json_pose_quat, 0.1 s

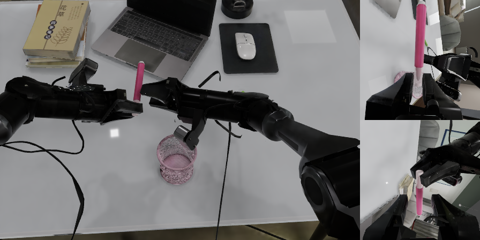R 420 -8 177, 38 90 -21, -12 27 95, 39. L 394 35 167, 20 -81 -55, -21 -58 78, 13. Camera -5 -23 773, 52 -6 -85, -8 -100 1
{"right": {"position": [0.420, -0.008, 0.177], "rotation": [0.190, 0.068, 0.775, 0.599], "gripper": 0.039}, "left": {"position": [0.394, 0.035, 0.167], "rotation": [0.455, 0.878, -0.050, 0.140], "gripper": 0.013}}

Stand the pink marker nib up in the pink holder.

{"right": {"position": [0.429, 0.016, 0.169], "rotation": [0.184, 0.073, 0.776, 0.599], "gripper": 0.030}, "left": {"gripper": 0.000}}
